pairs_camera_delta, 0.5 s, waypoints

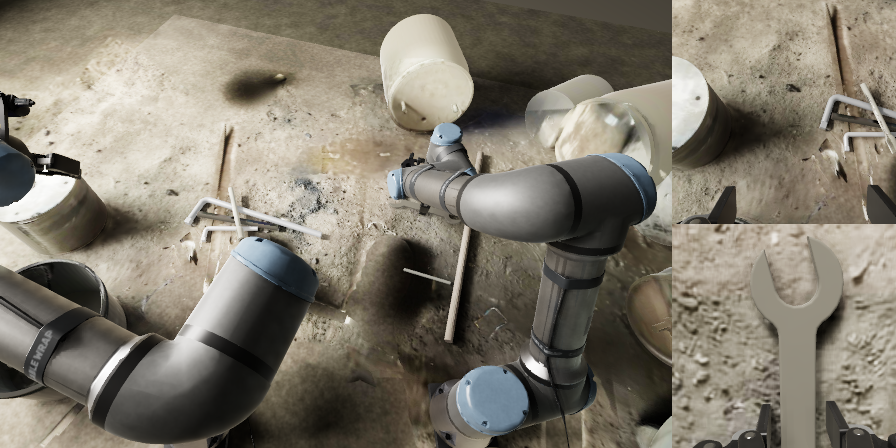R 285 -55 1228, 0 57 82, 32 -78 54, 41. L -543 -97 736, -3 9 100, 100 1 3, 88. Camera 996, 1 -56 -83

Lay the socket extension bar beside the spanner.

R: position x=-116 y=-44 z=-81 rotation rx=-0.1 ry=+4.1 rz=+6.1 grip=-8
